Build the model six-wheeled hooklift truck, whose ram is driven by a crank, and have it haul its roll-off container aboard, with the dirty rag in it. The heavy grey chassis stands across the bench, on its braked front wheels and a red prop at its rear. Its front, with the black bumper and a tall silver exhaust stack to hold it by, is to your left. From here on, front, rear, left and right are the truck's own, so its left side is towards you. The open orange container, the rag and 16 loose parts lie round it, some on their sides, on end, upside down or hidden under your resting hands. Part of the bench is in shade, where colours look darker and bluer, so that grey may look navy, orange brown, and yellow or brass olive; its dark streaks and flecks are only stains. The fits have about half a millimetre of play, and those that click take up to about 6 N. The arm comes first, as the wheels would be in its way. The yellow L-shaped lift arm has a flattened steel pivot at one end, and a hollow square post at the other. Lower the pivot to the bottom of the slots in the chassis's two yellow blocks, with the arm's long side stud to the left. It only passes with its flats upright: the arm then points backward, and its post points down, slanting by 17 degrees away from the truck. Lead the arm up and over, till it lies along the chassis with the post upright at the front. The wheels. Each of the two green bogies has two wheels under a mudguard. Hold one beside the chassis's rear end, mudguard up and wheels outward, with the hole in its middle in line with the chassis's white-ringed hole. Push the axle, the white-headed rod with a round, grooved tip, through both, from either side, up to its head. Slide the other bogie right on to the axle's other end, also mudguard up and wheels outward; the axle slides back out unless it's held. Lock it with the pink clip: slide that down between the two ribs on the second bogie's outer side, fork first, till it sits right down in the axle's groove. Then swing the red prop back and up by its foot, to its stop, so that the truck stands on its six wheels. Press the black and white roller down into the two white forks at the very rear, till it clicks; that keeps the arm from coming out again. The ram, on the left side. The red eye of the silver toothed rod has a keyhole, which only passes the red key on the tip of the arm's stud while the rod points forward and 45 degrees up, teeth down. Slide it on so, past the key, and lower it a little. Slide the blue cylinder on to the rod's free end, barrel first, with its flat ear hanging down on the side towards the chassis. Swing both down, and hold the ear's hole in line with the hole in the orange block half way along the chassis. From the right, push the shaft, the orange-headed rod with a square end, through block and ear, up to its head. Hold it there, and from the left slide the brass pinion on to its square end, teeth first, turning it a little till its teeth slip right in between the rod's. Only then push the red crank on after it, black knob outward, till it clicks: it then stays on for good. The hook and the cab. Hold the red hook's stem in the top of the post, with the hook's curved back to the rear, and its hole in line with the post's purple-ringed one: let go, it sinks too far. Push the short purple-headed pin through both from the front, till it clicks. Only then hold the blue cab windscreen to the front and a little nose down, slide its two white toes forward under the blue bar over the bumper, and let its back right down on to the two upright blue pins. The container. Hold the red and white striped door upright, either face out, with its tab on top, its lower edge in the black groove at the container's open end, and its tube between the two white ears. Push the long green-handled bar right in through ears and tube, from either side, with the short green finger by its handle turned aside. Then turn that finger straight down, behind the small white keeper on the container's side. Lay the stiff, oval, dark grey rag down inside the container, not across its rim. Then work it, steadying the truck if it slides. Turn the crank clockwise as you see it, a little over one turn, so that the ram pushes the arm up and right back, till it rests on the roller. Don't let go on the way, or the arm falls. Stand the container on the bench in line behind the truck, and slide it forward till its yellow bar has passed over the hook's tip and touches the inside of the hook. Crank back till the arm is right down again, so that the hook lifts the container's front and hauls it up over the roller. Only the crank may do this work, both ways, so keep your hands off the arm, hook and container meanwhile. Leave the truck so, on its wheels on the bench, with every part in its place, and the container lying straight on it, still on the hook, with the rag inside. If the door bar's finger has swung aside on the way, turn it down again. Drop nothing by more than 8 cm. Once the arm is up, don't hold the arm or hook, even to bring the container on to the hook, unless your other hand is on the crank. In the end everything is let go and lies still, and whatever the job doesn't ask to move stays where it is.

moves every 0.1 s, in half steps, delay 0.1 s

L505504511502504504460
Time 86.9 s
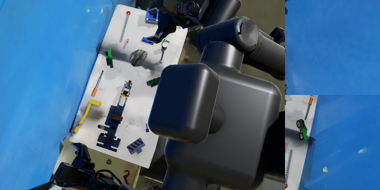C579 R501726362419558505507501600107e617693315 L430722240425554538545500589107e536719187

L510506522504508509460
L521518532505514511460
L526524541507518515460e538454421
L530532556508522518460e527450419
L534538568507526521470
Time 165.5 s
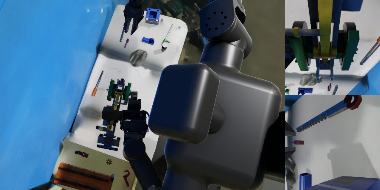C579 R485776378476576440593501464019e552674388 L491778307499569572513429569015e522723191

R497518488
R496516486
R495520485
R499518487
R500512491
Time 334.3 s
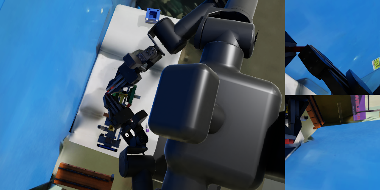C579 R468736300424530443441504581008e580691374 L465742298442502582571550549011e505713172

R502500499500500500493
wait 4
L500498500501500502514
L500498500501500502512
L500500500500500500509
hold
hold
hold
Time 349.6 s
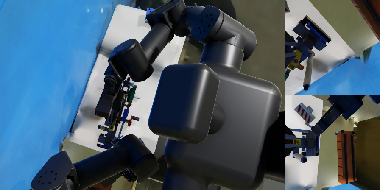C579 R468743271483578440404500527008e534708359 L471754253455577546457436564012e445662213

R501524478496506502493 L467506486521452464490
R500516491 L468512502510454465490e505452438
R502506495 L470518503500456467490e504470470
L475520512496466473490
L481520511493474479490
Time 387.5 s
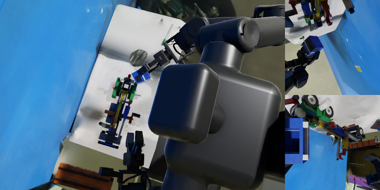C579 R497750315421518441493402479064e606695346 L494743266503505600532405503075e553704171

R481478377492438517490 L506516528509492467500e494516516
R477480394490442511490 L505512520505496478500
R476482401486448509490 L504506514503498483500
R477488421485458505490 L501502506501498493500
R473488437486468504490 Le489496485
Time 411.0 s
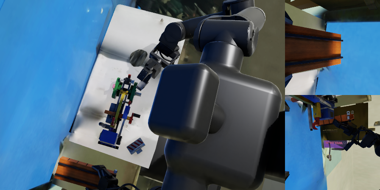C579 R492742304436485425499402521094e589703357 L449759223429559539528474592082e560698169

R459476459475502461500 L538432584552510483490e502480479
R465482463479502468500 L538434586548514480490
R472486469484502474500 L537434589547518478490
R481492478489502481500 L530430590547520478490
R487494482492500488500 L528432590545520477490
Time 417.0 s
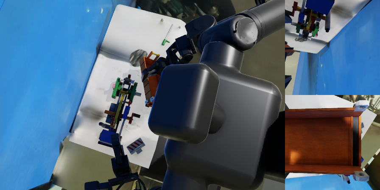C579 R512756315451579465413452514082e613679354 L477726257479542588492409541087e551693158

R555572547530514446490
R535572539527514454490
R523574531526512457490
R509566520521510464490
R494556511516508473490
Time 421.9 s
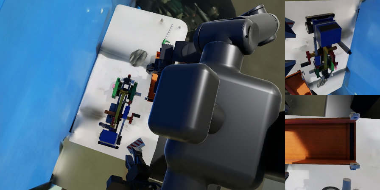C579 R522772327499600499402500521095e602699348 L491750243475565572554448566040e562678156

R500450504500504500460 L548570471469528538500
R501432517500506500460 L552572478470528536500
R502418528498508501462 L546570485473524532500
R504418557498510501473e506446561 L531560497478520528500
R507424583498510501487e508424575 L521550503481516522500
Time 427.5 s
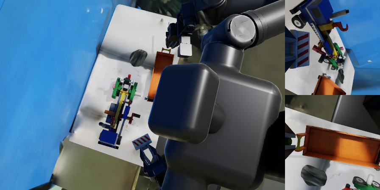C579 R533754350475596488404474492013e621662351 L505761247456536582590511543025e555682153

R557480399499450522490 L550472508527514549490
R555486395499450522490 L546472510524514557490
R556496393492450517490 L540474510516514559490
R553502390486448513490 L530476508508514560490
R549512392483446515490 L522476510500516562490
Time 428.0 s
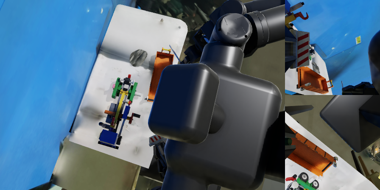C579 R546751323466589470425455451013e626650343 L518752251462497593580550534025e556691159

R548518390481446515490 L517476514494518562490
R546532395482448513490 L513474518487520563490
R540540396482448513490 L514474520484524560490
R527552410484450512490 L510474522481526559490
R520560425484454512490 L506478523478528558490
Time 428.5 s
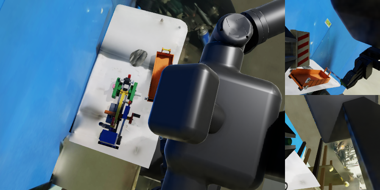C579 R557760297477578442462438431013e621658351 L523748256487495599543590510025e556690158

R507562453487462510490 L507480525475530556490
R497558470490470507490 L504480527474532554490
R491544489493478508490 L501482530473534552490
R490532498496484506490 L498484534473536552490
R494518501499492503490 L495484537473538552490
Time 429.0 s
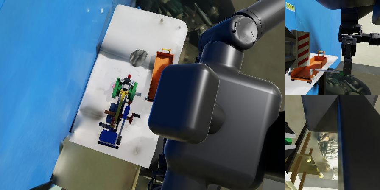C579 R557773290488572431485430430013e612674359 L524746263513523596492597478025e549689154

R496506500 L496486539474540549490
L493488543473540547490
L490488544474540549490
L489486549478542548490
L487490552477544546490
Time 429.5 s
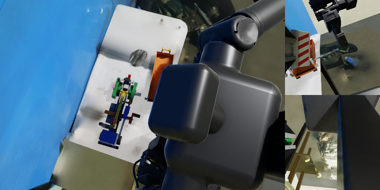C579 R557773289488571431485430430013e611677360 L523746272528558577443574465025e531703161

L486492551483540541490
L482496548489536538490e385558590
L488504545488536536490e372534585
L490508544487540539490
L490514551491546542490
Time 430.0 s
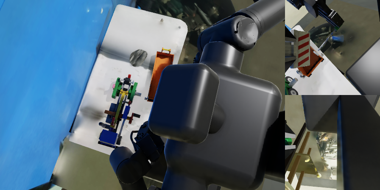C579 R557773290488571431486430430013e611677360 L519746283525579556412542480025e506719184

L491520557496550544490e389494608
L493518543502536534490e423486566
L496516524506522523490
L501516517506518517490
L504514518508518516490e462484509
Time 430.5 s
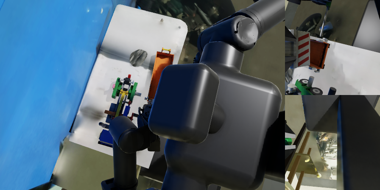C579 R557773290488571431486430430013e611677360 L517751294517584552401514508025e487717200

L502518514513516514490e443470482
L498526505516516515490
L503524501514512511490
L506520499510510508490
L505516497507508506490e472478487
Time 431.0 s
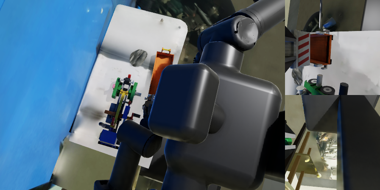C579 R557773290488571431486430430013e611677360 L516756298514578561402503518025e480713197

L505512496503506503490e478482490
L500510496
L500506496
L500504496
L500504496
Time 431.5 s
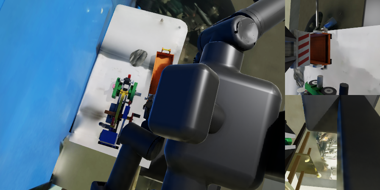C579 R557773290488571431486430430013e611677360 L517757298514577562402501521026e477710195

L501504497
L501502497
L501502497
L501502497
L501502497
L501502497
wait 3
L500504496502500499490
L497506495503500501490
L497508495
L502508499
L502512499
L500514500
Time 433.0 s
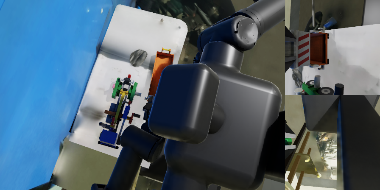C579 R557773290488571431486430430013e611677360 L516760297514576563402500521026e477710193

L500510500
L500510500
L500512500
L499510498
L499510498
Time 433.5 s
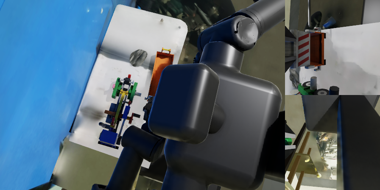C579 R557773290488571431486430430013e611677360 L516762297514576563402500521026e477710193

L500514500
L500512500
L500510500
L500512500
L499510498
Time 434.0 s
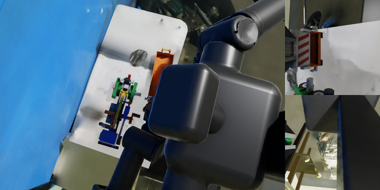C579 R557773290488571431486430430013e611677360 L516765297514576563402500521026e477710192

L499512498
L500512500
L500510500
L500510500
L500512500
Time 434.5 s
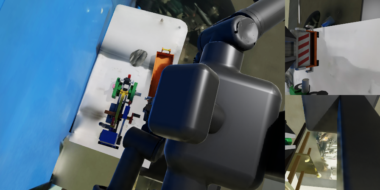C579 R557773290488571431486430430013e611677360 L516768297514576563402500521026e477710192

L500512500
L500512500
L502512499
L502510499
L502506499
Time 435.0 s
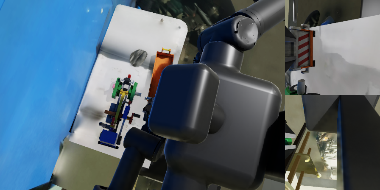C579 R557773290488571431486430430013e611677360 L516770297514576563402500521026e477710192

L501504497
L500500500
hold
hold
hold
hold
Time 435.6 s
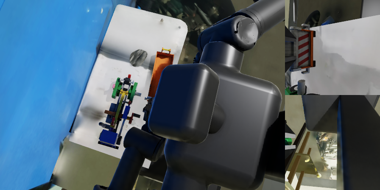C579 R557773290488571431486430430013e611677360 L516770297514576563402500521026e477710192

R498498501
R496498502501502502490
R492498502
R493498499
R491498500
R489498501
R489498501
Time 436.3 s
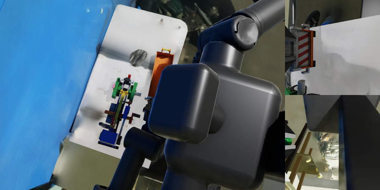C579 R555773290487572431486430430013e611677360 L516770297514576563402500521026e477710192

R489500501
R492500502
R492500502
R492500502
R490500502
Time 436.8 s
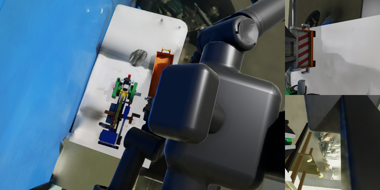C579 R553773290487572431486430430013e610678360 L516770297514576563402500521026e477710192

R492500502
R492500502
R491500500
R487500501
R487500501
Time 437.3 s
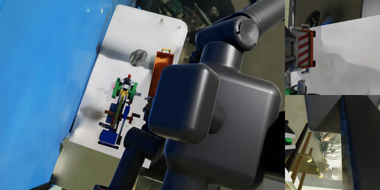C579 R552773291488572431485430430013e609680360 L516770297514576563402500521026e477710192

R484500503
R486498502
R487498501
R489500501
R487500501
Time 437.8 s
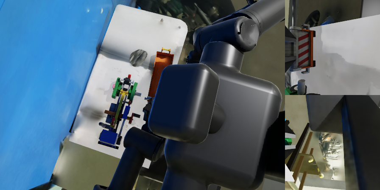C579 R549773291487572431486430430013e608681360 L516770297514576563402500521026e477710192

R487498501
R490498502
R490498502
R487500501
R486500502
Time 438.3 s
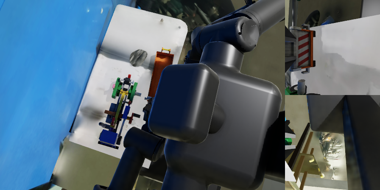C579 R547773292487572431486430430013e607683360 L516770297514576563402500521026e477710192

R487500501
R492500502
R492498502
R489498501
R487500501
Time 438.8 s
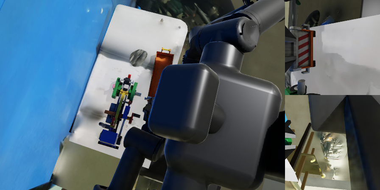C579 R545773292488572431486430430013e606684360 L516770297514576563402500521026e477710192

R489500501
R489498501
R489498501
R487500501
R489500501
